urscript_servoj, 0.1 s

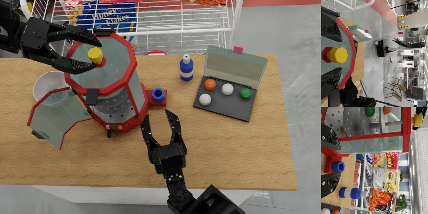R joints 2 -43 40 -114 -34 -3 -30, 484 -129 106, 95 24 -19, 24 -97 -1, 46. L joints -64 25 -48 -61 31 12 -79, 564 1 282, -11 -92 -37, -99 12 0, 56. Camera 151 -204 851, 43 8 -90, 1 -100 -9
servoj([0.0311, -0.7541, 0.7055, -1.9939, -0.5947, -0.0440, -0.5169]) # right
rq_move(124) # right
servoj([-1.1199, 0.4419, -0.8394, -1.0734, 0.5374, 0.2123, -1.3750]) # left
rq_move(97) # left

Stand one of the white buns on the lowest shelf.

servoj([0.0331, -0.7876, 0.6495, -1.8577, -0.6560, -0.1252, -0.4155]) # right
rq_move(119) # right
